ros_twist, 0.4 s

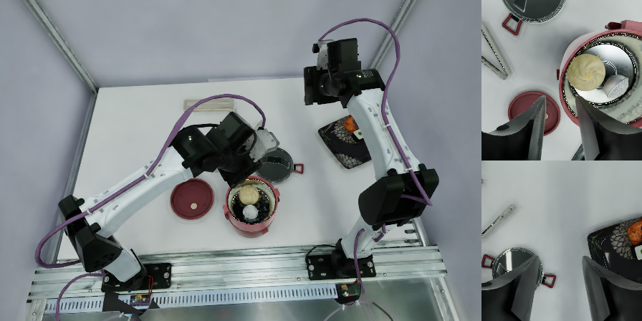R 450 -251 252, 69 9 -72, 12 -99 -1, 51. L 227 -15 209, 23 -46 -86, -90 -44 -1, 35. Camera -86 -7 876, 47 -2 -88, -5 -100 -1

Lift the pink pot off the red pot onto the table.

right_twist: {linear: {x: 0.000, y: 0.000, z: 0.000}, angular: {x: 0.00, y: 0.00, z: 0.00}}
right_gripper: {position: 0.052}
left_twist: {linear: {x: 0.012, y: -0.019, z: -0.066}, angular: {x: -0.06, y: -0.02, z: 0.02}}
left_gripper: {position: 0.036}
